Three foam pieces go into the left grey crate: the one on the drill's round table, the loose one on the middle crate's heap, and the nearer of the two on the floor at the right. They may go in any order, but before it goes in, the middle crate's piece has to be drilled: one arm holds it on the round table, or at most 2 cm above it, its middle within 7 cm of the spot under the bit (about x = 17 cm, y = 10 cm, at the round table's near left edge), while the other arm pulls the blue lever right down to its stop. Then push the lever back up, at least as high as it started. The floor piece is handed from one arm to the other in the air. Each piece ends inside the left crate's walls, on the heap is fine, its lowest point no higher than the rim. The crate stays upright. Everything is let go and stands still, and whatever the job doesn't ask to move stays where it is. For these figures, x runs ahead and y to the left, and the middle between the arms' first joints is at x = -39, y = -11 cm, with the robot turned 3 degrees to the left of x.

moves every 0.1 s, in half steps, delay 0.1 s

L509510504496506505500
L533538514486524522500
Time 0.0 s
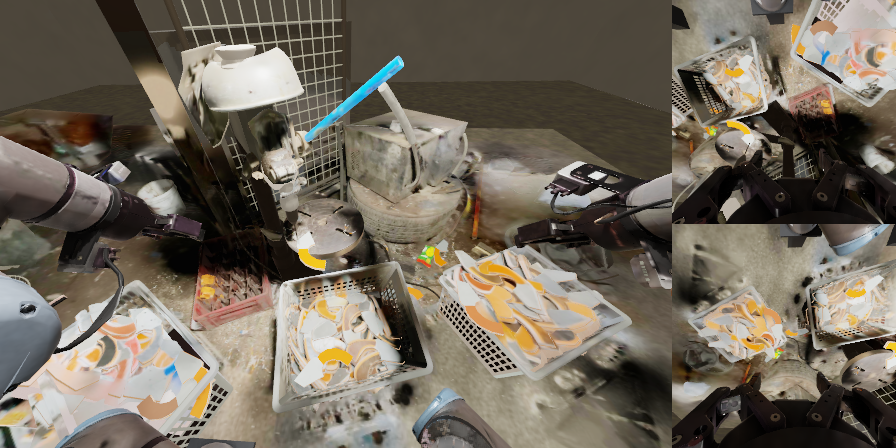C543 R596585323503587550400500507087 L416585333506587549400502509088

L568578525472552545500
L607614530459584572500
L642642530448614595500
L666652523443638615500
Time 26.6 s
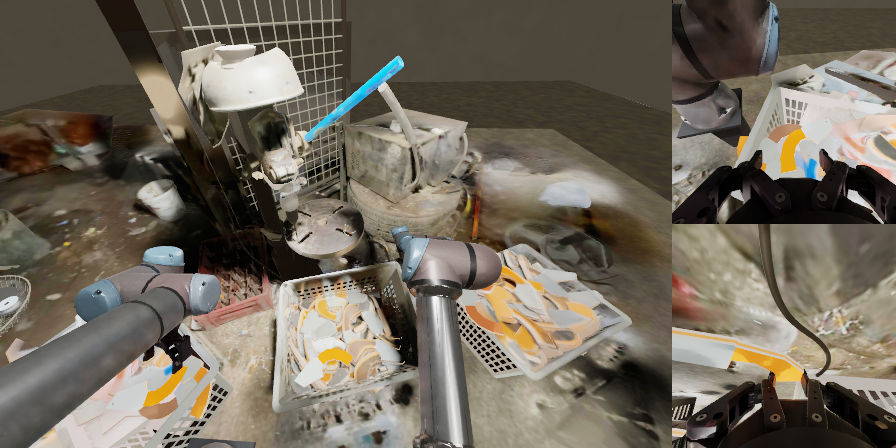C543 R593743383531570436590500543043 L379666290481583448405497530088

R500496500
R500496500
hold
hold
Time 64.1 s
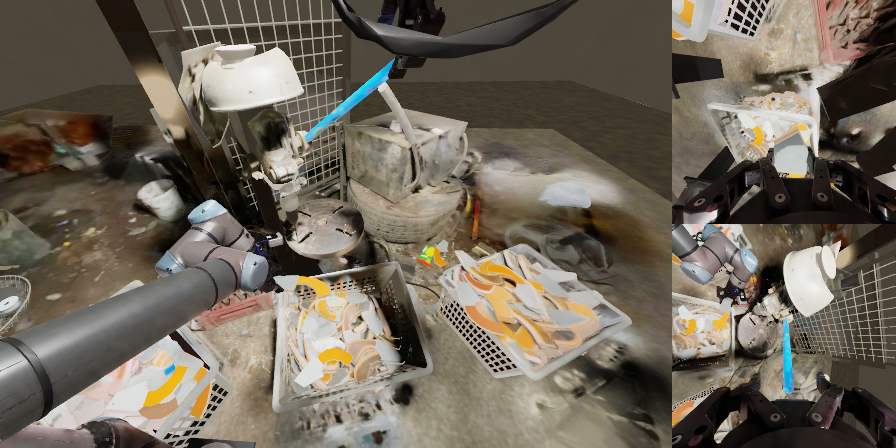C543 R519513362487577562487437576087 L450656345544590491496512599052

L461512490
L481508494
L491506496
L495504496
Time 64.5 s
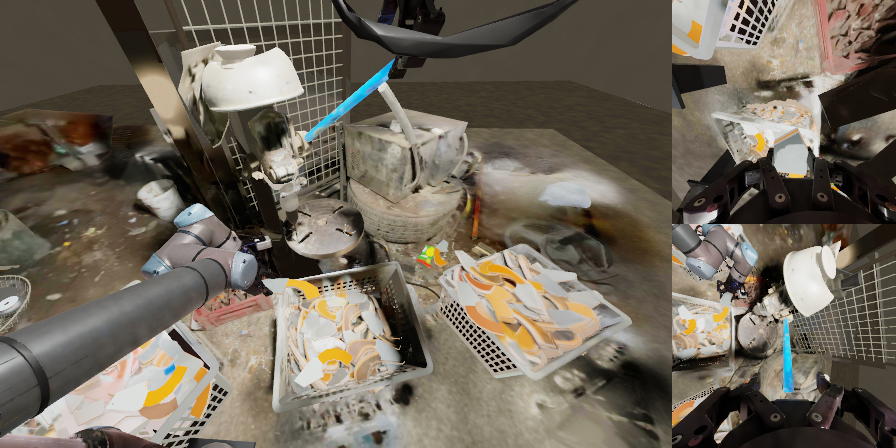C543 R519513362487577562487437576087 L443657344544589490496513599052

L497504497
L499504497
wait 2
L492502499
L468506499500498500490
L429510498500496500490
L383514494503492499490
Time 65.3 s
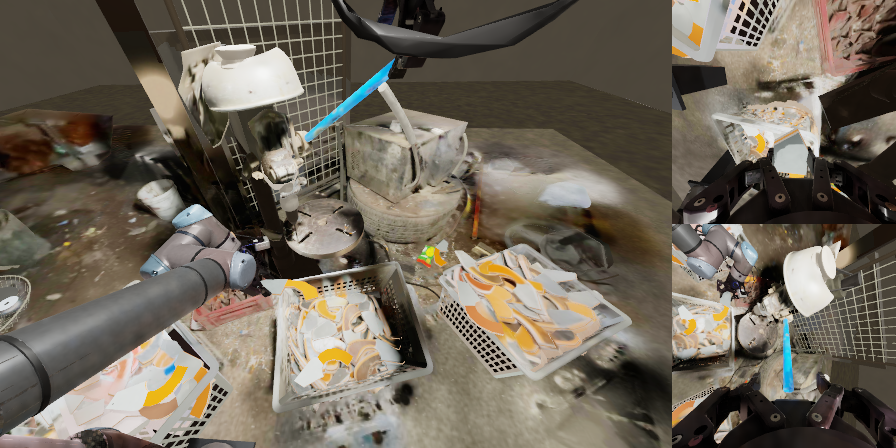C543 R519513362487577562487437576087 L442658343544589490495513599052

L337518485503490497490
L296522470504486495490
L263526449505484493490
L242530423507482494490
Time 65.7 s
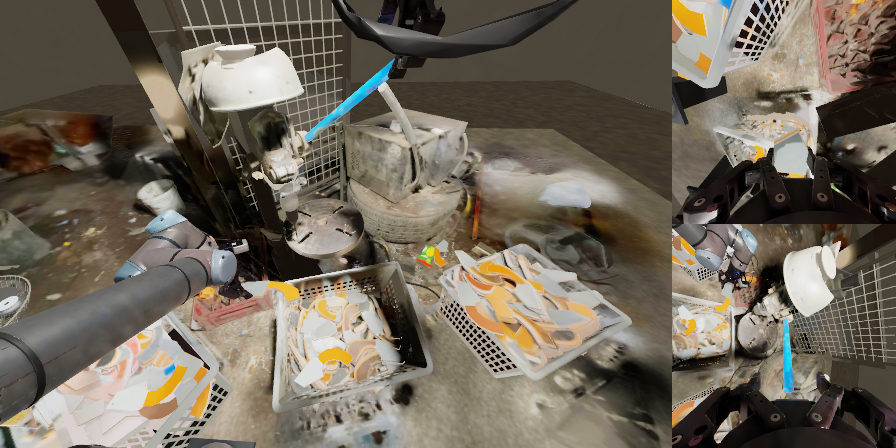C543 R519513362487577562487437576087 L424660342545589493492512599052

L297524431507486494490
L294524408507486494490
L291524383508484492490
L280524354510482491490
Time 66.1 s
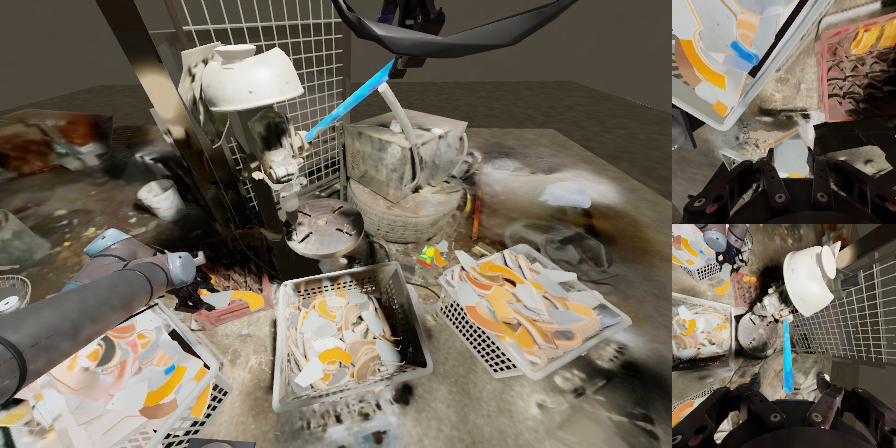C543 R519513362487577562487437576087 L396663334548588499485509598052

L327520376509484493490
L333520357512484492490
L345518343513482490490
L352520322515480491490
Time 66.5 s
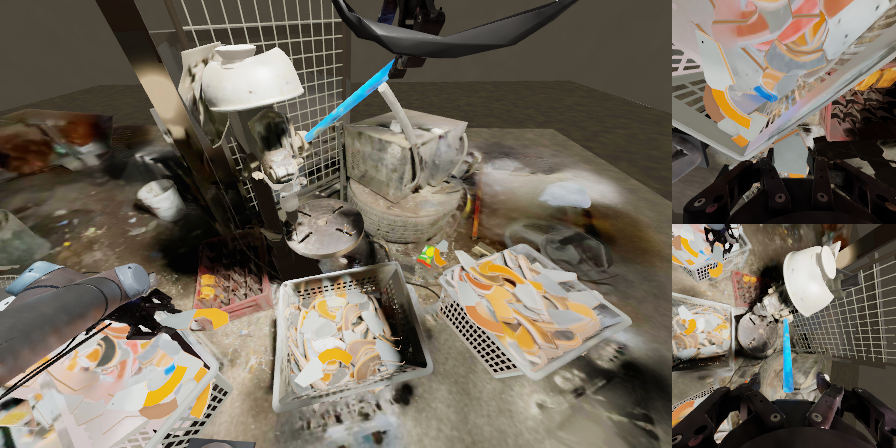C543 R519513362487577562487437576087 L373665318550586506479506598052

L363518311517480490490
L386516314517480492490
L409514331516482494490
L434510359515486495490
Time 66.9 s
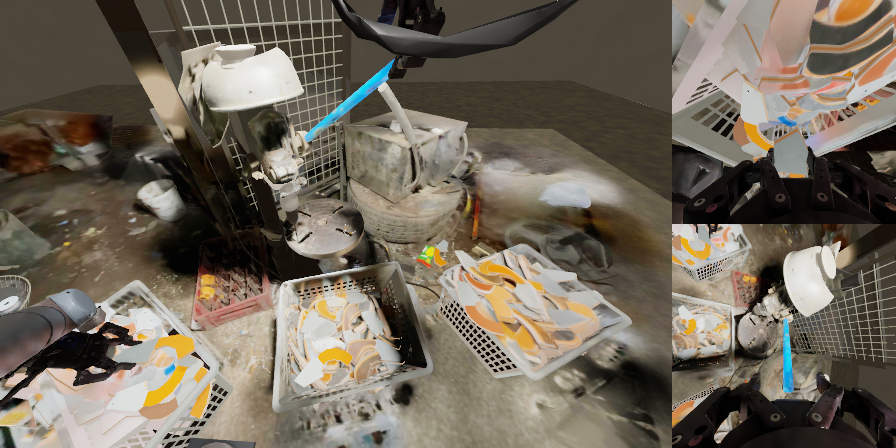C543 R519513362487577562487437576087 L355668296553584516471501596052

L456508394510490496490
L474506433507494499490
L486504461
L493502480
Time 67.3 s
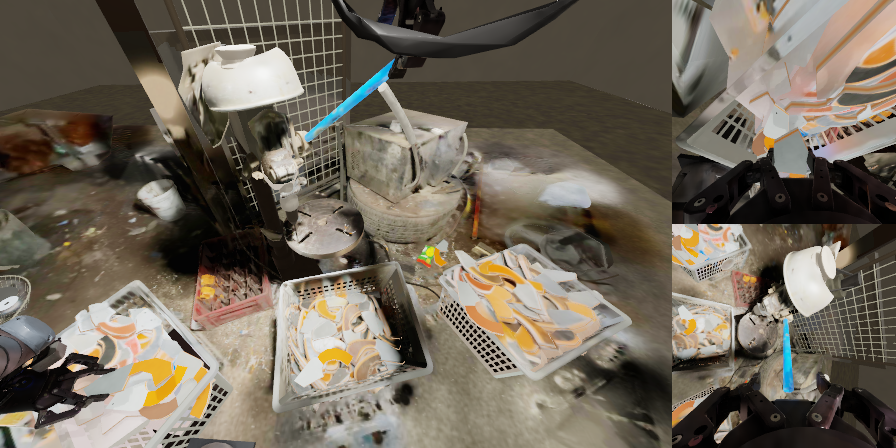C543 R519513362487577562487437576087 L349669282553582522466496594052

L498502490
L500500496
hold
hold
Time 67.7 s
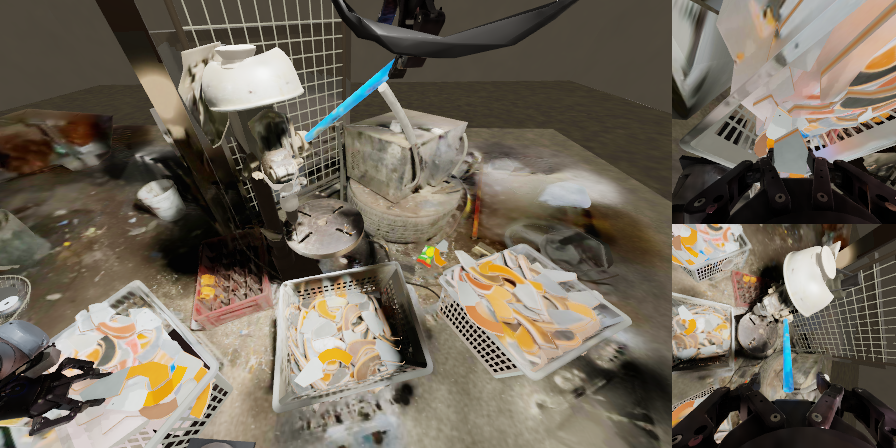C543 R519513362487577562487437576087 L348669281553582523466496594052

hold
L501512498
L501524498
L501532498
L500542500
L500546500
L500548500
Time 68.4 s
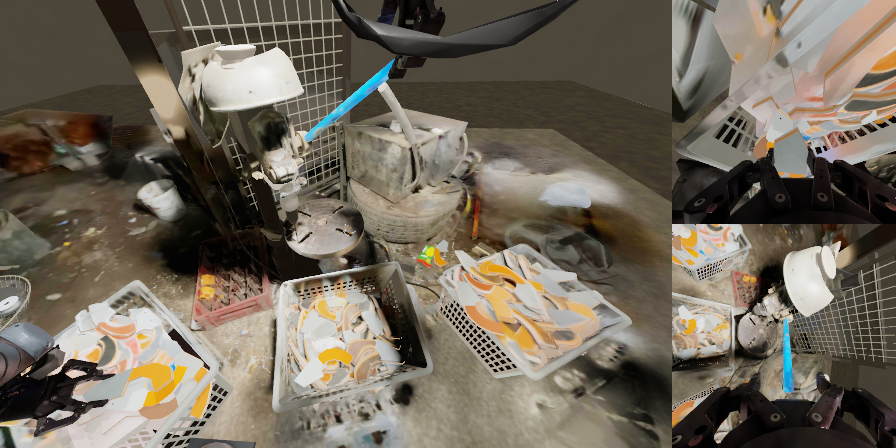C543 R519513362487577562487437576087 L348672281553582523466496594052

L500550500
L500538500
L500538500
L500538500
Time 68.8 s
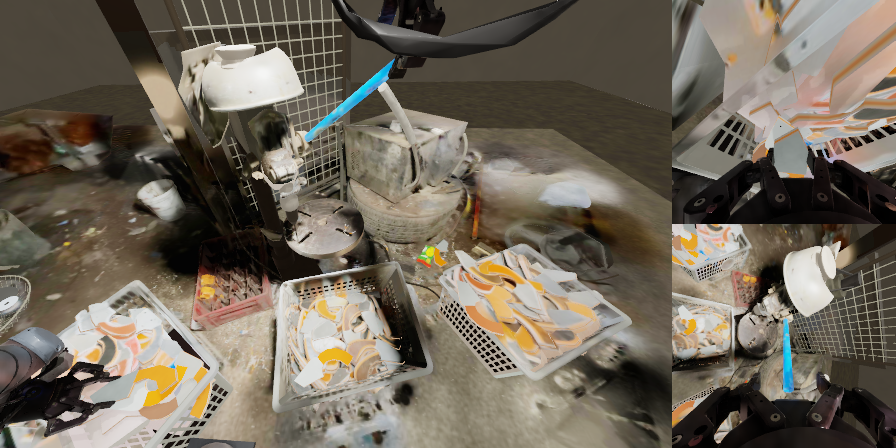C543 R519513362487577562487437576087 L348677281553582523466496594052

L500538500
L500540500
L500530500500500500522
L500520500500500500522
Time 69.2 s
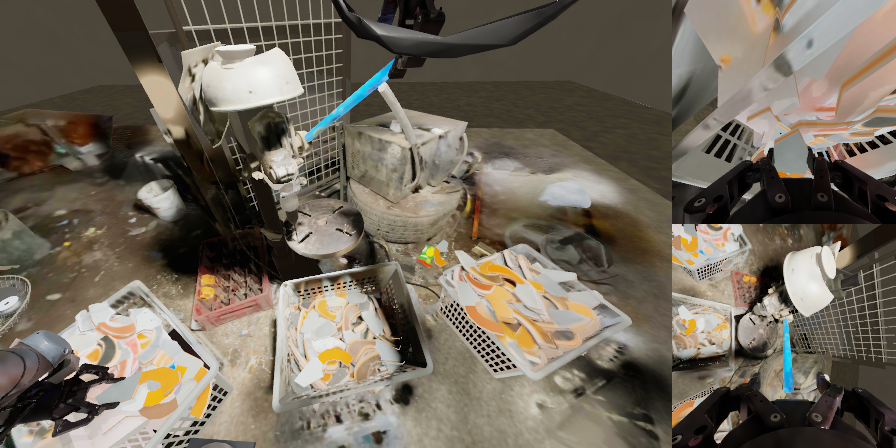C543 R519513362487577562487437576087 L348682281553582523466496594052

L500512500500500500522
L500506500500500500522
L500504500500500500522
L500502500500500500507
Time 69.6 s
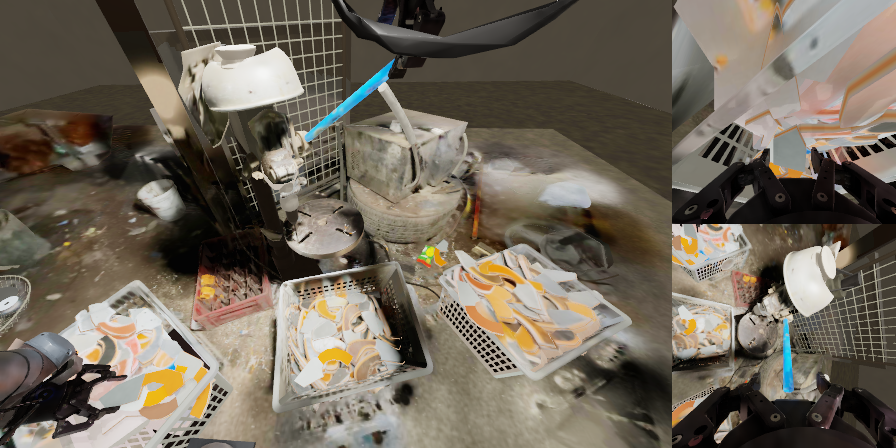C543 R519513362487577562487437576087 L348683281553582523466496594071

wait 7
L498488499
L496476498
L494466498
L492456499
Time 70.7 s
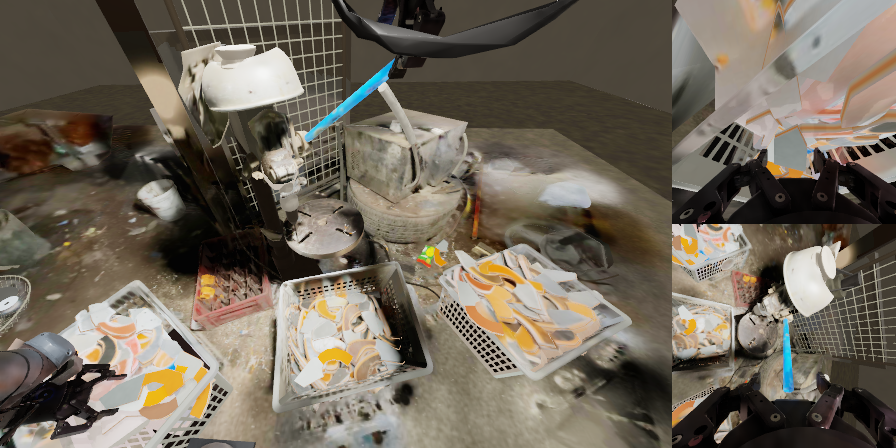C543 R519513362487577562487437576087 L349683280553581523466496594074

L492454499
L492450499
L492450499
L492452499
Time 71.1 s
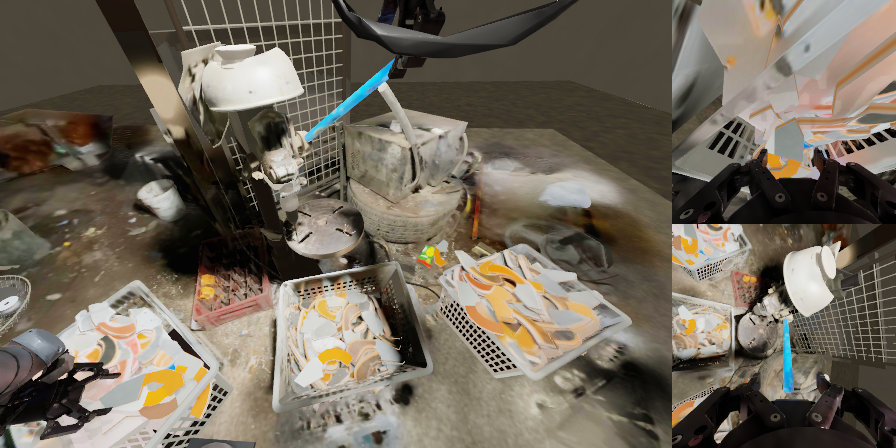C543 R519513362487577562487437576087 L348678280553581523466496594074

L493452497500500500514
L493450497500500500514
L493450497500500500514
L494462499500500500514
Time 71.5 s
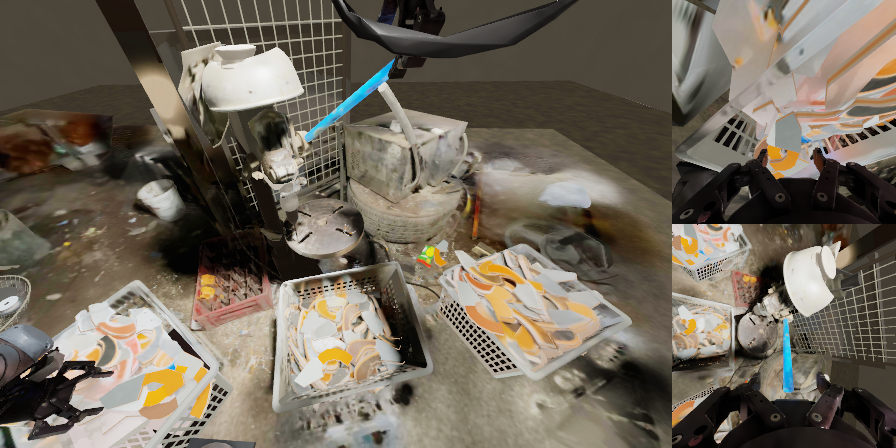C543 R519513362487577562487437576087 L347672280553581523466496594078

L494474499500500500507
L496484500
L497490501
L497494501
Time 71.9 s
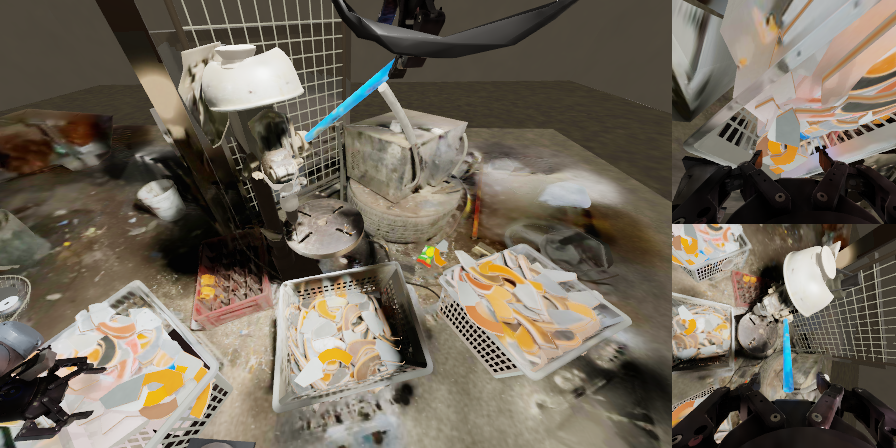C543 R519513362487577562487437576087 L347669280554581523466496594088

L497496501
L497496501
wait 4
L500498504
L507498514497502501500
L516500529493506501500
L529500549486510503500
L545502569481514503500
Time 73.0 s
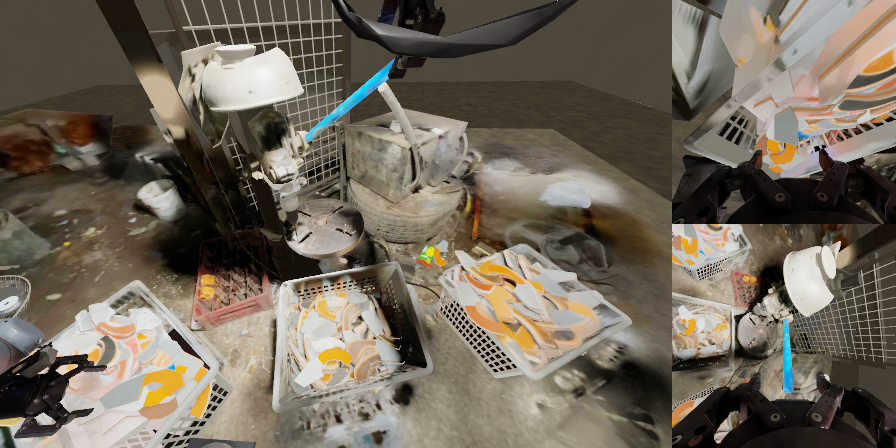C543 R519513362487577562487437576087 L347668281554582521467497594088

L561502587476518505500
L578502603471522507500
L594504616467524510500
L612504624465526516500
